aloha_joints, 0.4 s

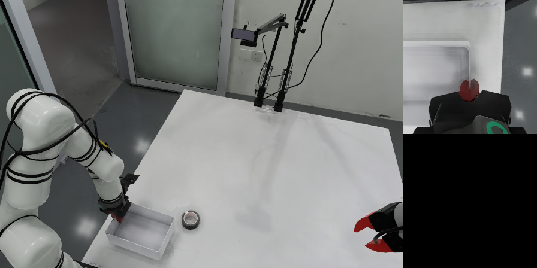R joints -17 28 129 1 23 73, 190 -57 76, 0 0 -100, 1 100 0, 2. Camera -168 -396 805, 70 21 -68, 31 -95 3
[-0.301, 0.497, 2.255, 0.019, 0.402, 1.267, 0.03]

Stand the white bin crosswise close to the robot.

[-0.300, 0.552, 2.270, 0.023, 0.333, 1.264, 0.00]
